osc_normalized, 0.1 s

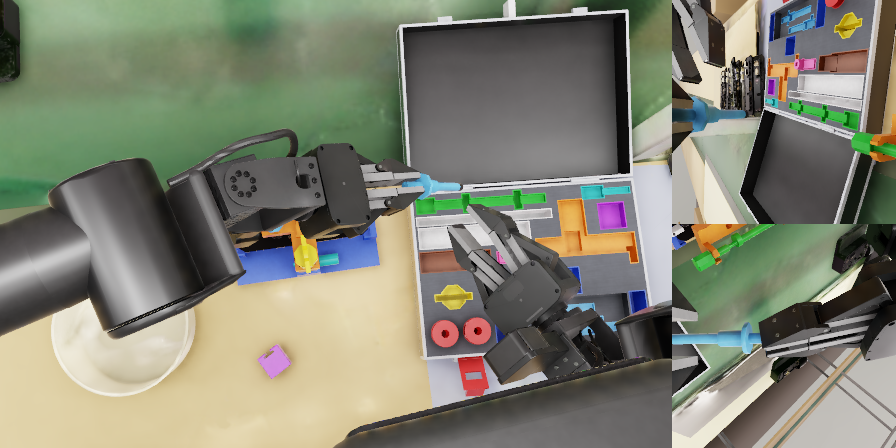R 258 -116 240, 89 35 -31, 46 -66 60, 25. L 310 -50 270, 0 -82 -57, 100 0 0, 9. Camera 190 50 904, 15 -3 -99, -22 -98 0

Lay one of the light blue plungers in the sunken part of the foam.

[0.001, -0.003, 0.001, 0.000, 0.000, 0.000, 0.51, 0.009, 0.002, 0.003, 0.002, -0.006, 0.001, 1.00]
